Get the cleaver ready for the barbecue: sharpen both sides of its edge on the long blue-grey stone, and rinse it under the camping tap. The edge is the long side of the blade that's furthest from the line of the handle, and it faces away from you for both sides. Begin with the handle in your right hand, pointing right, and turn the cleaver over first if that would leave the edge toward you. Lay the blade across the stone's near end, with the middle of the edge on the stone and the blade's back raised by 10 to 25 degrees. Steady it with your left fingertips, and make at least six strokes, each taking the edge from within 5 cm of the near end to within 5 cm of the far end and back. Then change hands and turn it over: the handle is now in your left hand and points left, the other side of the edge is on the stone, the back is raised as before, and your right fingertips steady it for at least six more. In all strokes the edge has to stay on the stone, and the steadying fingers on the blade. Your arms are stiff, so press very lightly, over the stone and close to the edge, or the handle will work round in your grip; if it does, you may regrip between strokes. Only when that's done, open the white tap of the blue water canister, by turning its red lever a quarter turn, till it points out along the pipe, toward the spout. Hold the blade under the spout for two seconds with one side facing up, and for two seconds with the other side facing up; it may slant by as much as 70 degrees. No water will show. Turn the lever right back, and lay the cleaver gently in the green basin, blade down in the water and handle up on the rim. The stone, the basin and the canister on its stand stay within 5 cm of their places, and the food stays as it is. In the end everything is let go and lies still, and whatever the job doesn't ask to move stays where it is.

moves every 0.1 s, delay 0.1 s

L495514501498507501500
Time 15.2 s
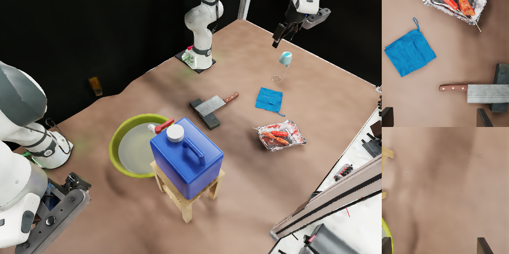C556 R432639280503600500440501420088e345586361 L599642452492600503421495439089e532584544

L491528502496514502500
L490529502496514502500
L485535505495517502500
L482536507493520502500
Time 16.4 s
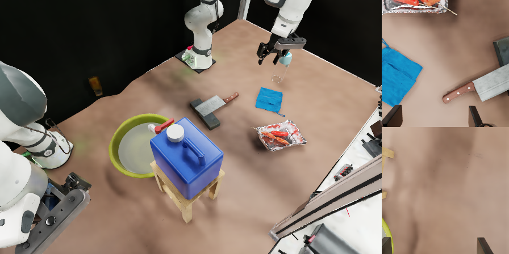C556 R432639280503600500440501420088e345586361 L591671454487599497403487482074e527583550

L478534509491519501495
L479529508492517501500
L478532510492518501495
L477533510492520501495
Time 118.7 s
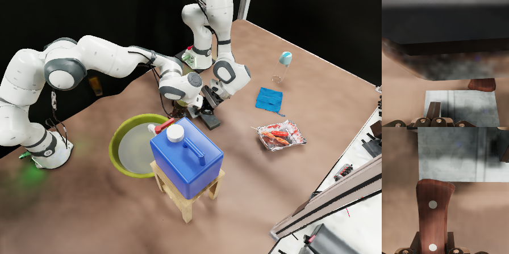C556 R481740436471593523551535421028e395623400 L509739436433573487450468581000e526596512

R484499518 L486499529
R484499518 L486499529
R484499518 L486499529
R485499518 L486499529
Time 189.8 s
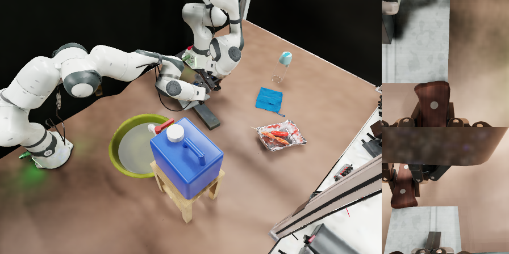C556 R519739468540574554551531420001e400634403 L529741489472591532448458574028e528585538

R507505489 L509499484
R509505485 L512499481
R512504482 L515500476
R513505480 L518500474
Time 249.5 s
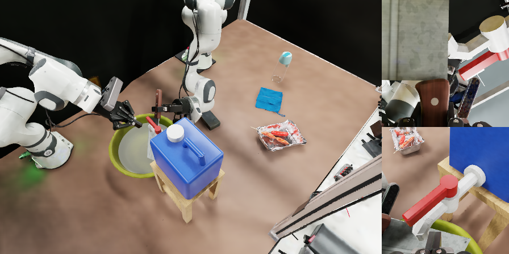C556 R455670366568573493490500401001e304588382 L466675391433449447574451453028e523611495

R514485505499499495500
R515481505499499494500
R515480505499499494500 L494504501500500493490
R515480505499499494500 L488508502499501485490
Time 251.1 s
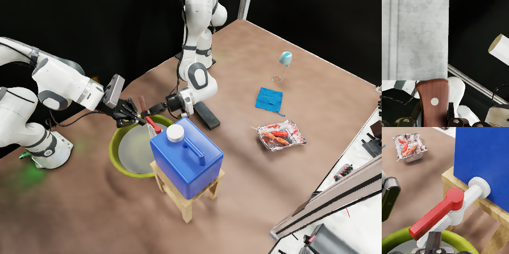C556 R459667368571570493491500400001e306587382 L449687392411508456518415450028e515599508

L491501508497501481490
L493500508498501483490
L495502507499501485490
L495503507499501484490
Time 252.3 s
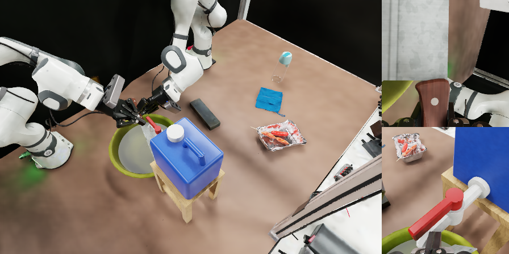C556 R459667368571570493491500400001e306587382 L441690394420545460475415454028e509595516

L503499505
L502498506
L501498506
L501499506
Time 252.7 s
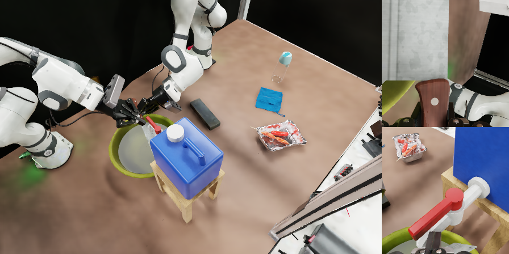C556 R459667368571570493491500400001e306587382 L442690394421546459475415454028e509594517

L500500506
L500500504
L500500502
hold
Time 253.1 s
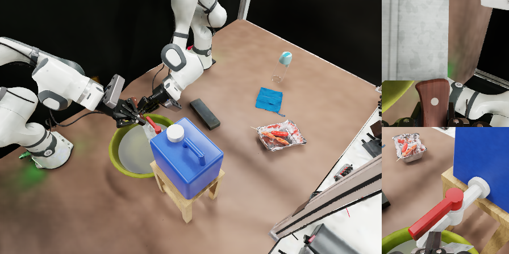C556 R459667368571570493491500400001e306587382 L442690396421546460474415453028e510594518

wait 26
R505499504
R510499508
R515499512
R520499514
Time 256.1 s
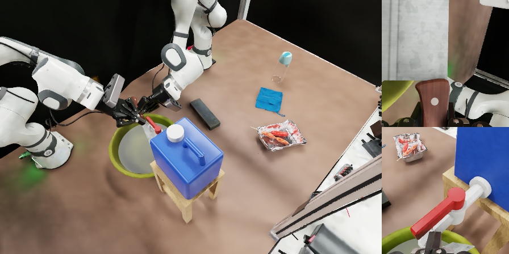C556 R459667369571570493491500400001e306588382 L442689396421546460474415453028e510594518

R526499513
R530501511
R533501508
R535502507
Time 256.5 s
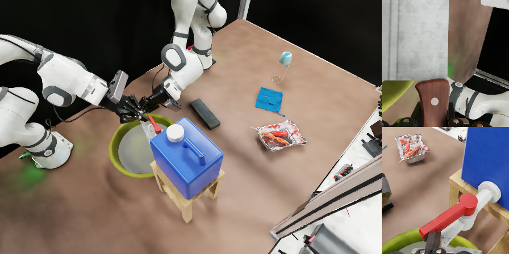C556 R462667372571570493491499400001e309587384 L442690396421546460474415453028e510594518

R537502504
R538502502
R536502500
R534502498
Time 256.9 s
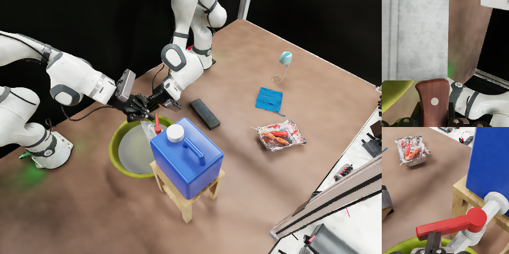C556 R468667373571570492491499400001e316585385 L442690395421546460474415453028e510594518

R530502497
R525501498
R522501497
R521501496
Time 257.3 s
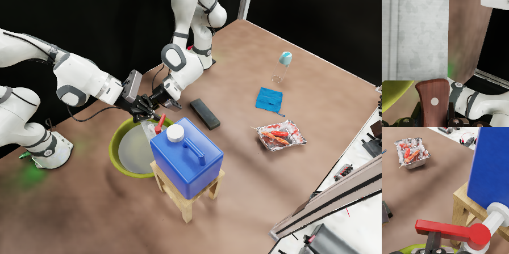C556 R473667373571570493491499400001e321585384 L442690395421546460474415453028e510594518

R521501495
R522501493
R521501493
R519501494
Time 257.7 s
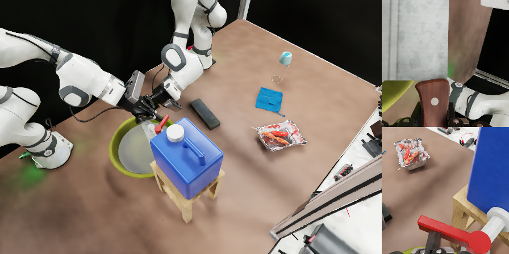C556 R475667372571570493490500400001e324584384 L442690395421546460474415453028e510594518

R516501495
R514501496
R513501497
R512501497
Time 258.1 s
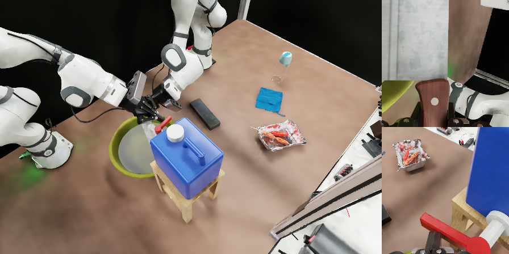C556 R476667371571570493490500400001e325584383 L442690395421546460474415453028e510594518

R512501497
R509501499
R506501500
R502500500
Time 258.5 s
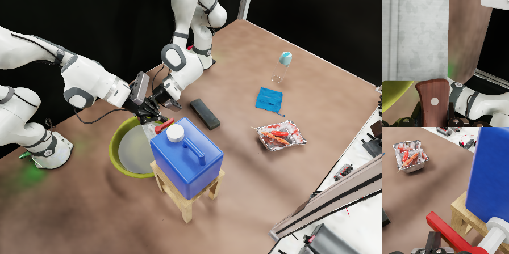C556 R479667371571570493491500400001e328584382 L442690395421546460474415453028e510594518

hold
R500498498
R500498498
R500498498
R500498498
R500498498
R500498498
R500498498
R500498498
R490487496 L499502500500499500490
R480476494 L499503501
R479474494 L499503501501499500490
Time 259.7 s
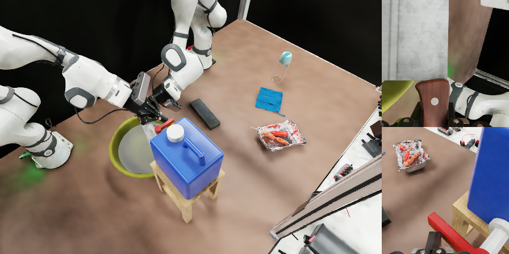C556 R479667371571570494491500400001e328584382 L442690395421546459474415453028e510594518

R468472485 L497506501503497500490
R459478484 L496509501505496500490
R456487491500498503500 L495511501505496500490
R451494491500497503500 L493513502506496500490
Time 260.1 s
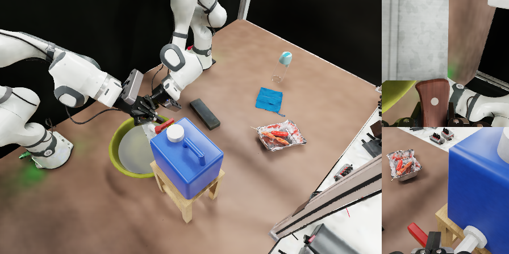C556 R476658362573568491488500401001e321585382 L442691396422548459475417451028e509594518

R448499489500497504500 L493514502506495500490
R447501487501497504500 L492515501507495500490
R446503484501497504500 L491515501507494500490
R447503484502496503500 L490515501507494500490
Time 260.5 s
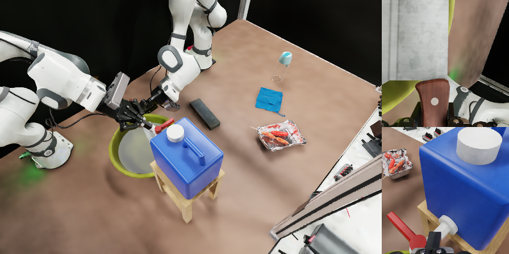C556 R467653353572568489487498401001e311586381 L441695397424550459477420445028e508595517

R448505485502496503500 L490515500507494499490
R458507496502495503500 L491511499505495500490
R459508498502495502500 L491512499506495499490
R459508497502494502500 L491514499506494499490
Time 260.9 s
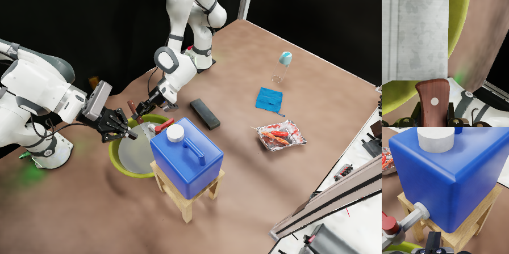C556 R457651342572568488486498401001e301589380 L439698398426553460478424439028e507595516

R458509494503494502500 L491515500507494499490
R457508492503495502500 L489520501508496497490
R458507492503495501500 L488524501508497495490
R463508499503494501500 L488527501509500492490
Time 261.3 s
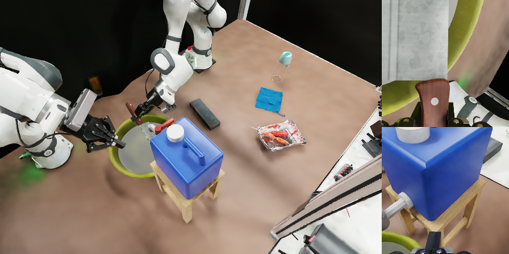C556 R449650333572568488486498401001e294592379 L437702398428557460480429433028e505597514

R469509503503494501500 L488529500509502491490
R477511511503494502500 L488530500509504489490
R484512517502495502500 L489530499508506487490
R488513521502495502500 L490529499508506486490
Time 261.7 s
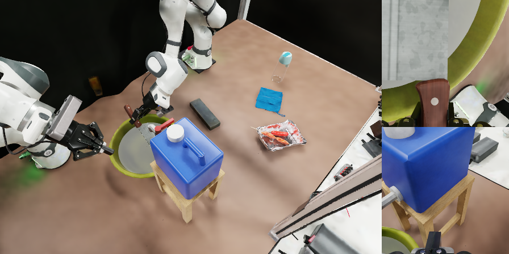C556 R442649327573568489487499401001e288595379 L434710400433567469471437428028e502599512

R490513521502495502500 L490527499507507485490
R490513521502495502500 L490524501507507485490
R490512521502495502500 L490523502508508486490
R492510519502496501500 L491522503509508486490
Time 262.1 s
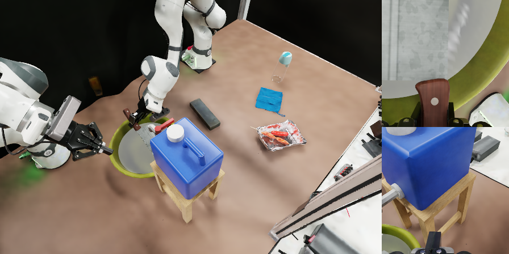C556 R441650328572569491488499401001e287596379 L431717401442578478457448426028e498603509

R495505515501497501500 L492521504509508486490
R498502511 L493522503509508485490
R500500505 L494522504509508485490
R502499501 L494521504509507485490
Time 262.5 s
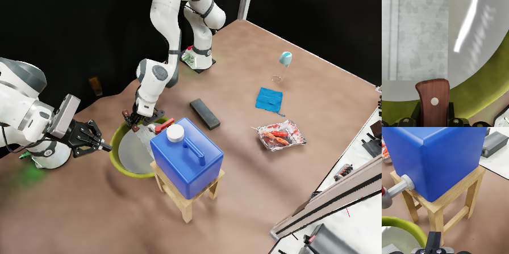C556 R439652333572570494491500400001e285598380 L429721402452587490444461427028e493607507

R502500498 L495520503508506486490
R502500498 L496518502507505488490
R502500498 L498516502506504490490
R502500498 L499515502506504491490
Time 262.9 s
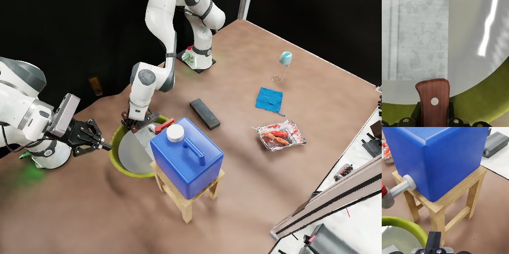C556 R439652333572569494491500400001e284598380 L427726403462593498436473429028e488611505

R502500498 L500514503506504491490
R502500498 L500514503506504490490
R502500498 L500511503504503492490
R502500498 L500508502503502494490
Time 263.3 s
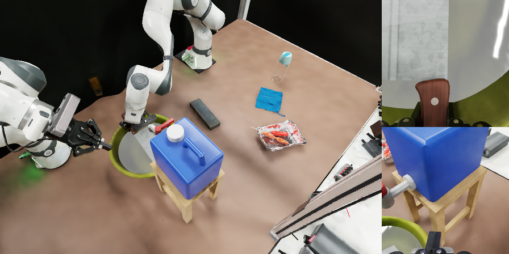C556 R439652333572569494491500400001e284598380 L427729404469595504431480430028e486615503

R502499498 L500506502502501496490
R502499498 L502504502502501497490
R502498498 L503503503502500497490
R501499498 L503502503502500497490
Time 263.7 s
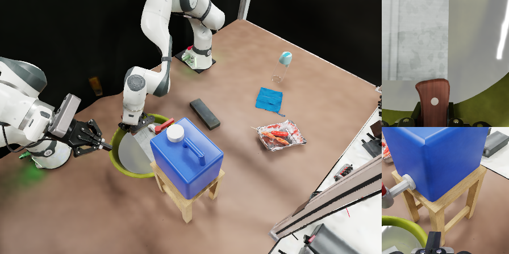C556 R439653333571570494491500400001e285598380 L426730404471596504430482431028e484617502

L503503503502500498490
L501502502
L500502501
hold
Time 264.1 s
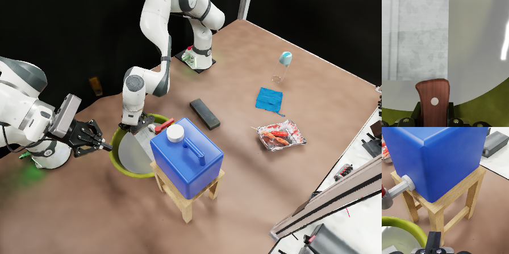C556 R440652333571570494491500400001e285597380 L427730404473596506429484431028e484617502

hold
hold
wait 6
L501501501500500500525
L501501501500500500525
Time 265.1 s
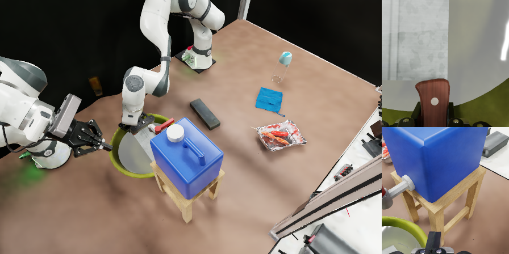C556 R440652333571570494491500400001e285597380 L427730404473596506430485431028e483617502

L501501501500500500525
L500501501500500500517
L500500501500500500508
hold
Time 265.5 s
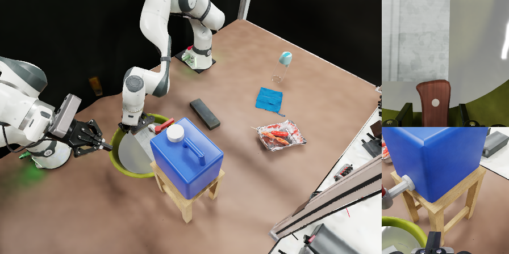C556 R440652333571570494491500400001e285597380 L427731404473596506430485431053e483617502

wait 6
L500489503
L501479506
L498467515
L497457524
L494451536
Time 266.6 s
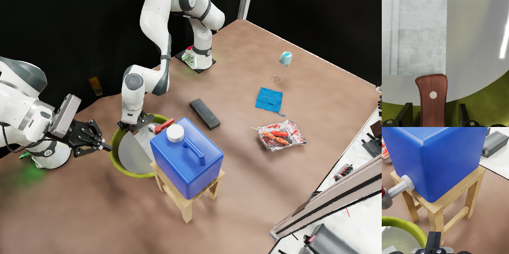C556 R440652332571570494491500400001e285597380 L426727405473596506430484430053e484615504

L493449546
L492448553
L493449557
L493449559
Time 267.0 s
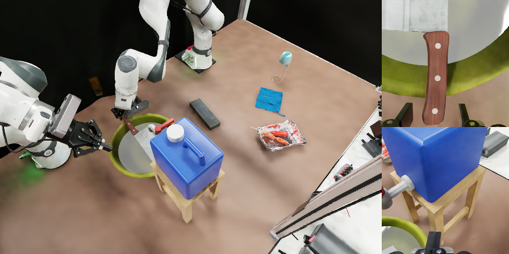C556 R440652332571570494491500400001e285597380 L421713414473596506430484431053e486606512

L494449559
L499464544
L504478529
L508491516
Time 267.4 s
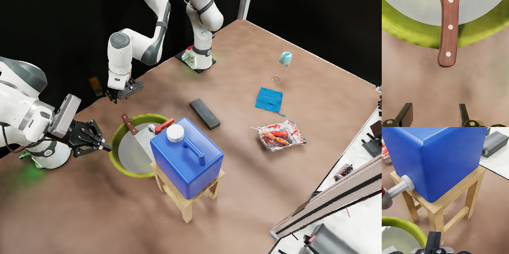C556 R440652332571570494491500400001e285597380 L417700428473596506430484431053e491597522

L509499508
L507501504
L503499503
L500497502
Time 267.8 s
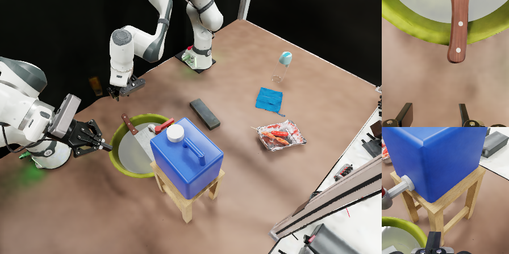C556 R440652332571570494491500400001e285597380 L419699431473596507430486430053e493596524

L499496501
L499497500
L500498499
hold
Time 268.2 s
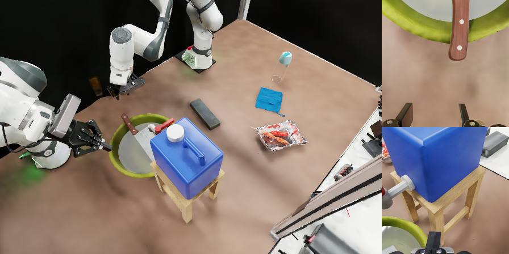C556 R440652332571570494491500400001e285597380 L419698431473596507429485431053e493595525

L500501498
L499501498
L499501498
L499501499
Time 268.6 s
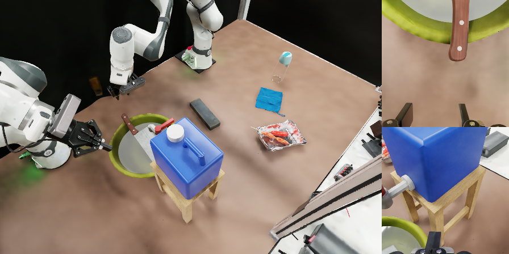C556 R440652332571570494491500400001e285597380 L419698431473596506429485431053e494595525

hold
hold
hold
hold
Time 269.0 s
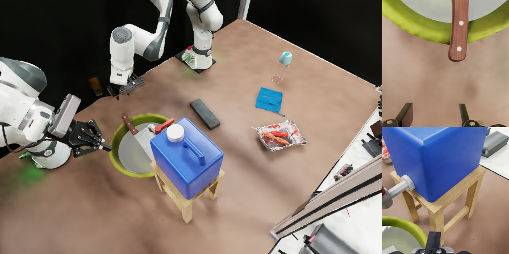C556 R440652332571570494491500400001e285597380 L419698431473596506430485431053e494595525

hold
hold
hold
hold
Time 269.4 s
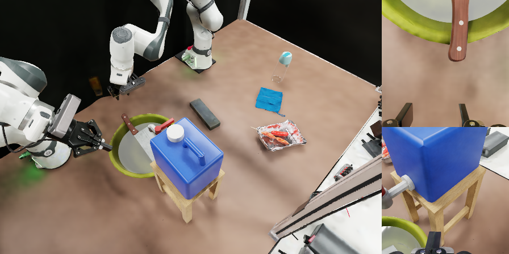C556 R440652332571570494491500400001e285597380 L419698431473596506430485431053e494595525

hold
hold
hold
hold
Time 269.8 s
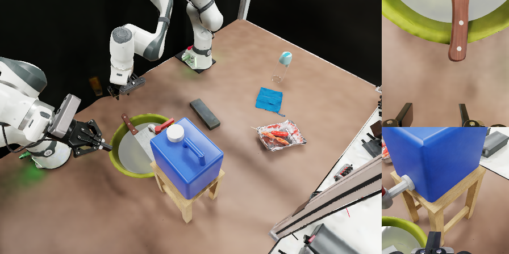C556 R440652332571570494491500400001e285597380 L419698431473596506430485431053e494595525

done
